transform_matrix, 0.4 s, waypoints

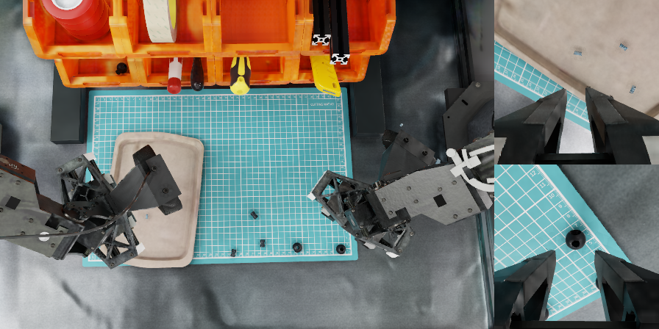R -126 -189 41, 0 -1 -100, -62 -79 1, 28. L -93 167 80, 26 -5 -97, -87 -44 -21, 11. Camera -176 -5 800, 18 -4 -98, -3 -100 3
right matrix: 0.787 -0.617 0.001 -0.126 -0.617 -0.787 -0.008 -0.189 0.006 0.005 -1.000 0.041; gripper: 0.028
left matrix: 0.414 -0.873 0.257 -0.093 -0.896 -0.440 -0.052 0.167 0.158 -0.209 -0.965 0.080; gripper: 0.011

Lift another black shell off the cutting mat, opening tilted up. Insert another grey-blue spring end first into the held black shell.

right matrix: 0.787 -0.617 0.001 -0.126 -0.617 -0.787 -0.007 -0.189 0.006 0.005 -1.000 0.041
left matrix: 0.222 -0.975 0.006 -0.141 -0.975 -0.222 0.012 0.160 -0.010 -0.009 -1.000 0.041; gripper: 0.016
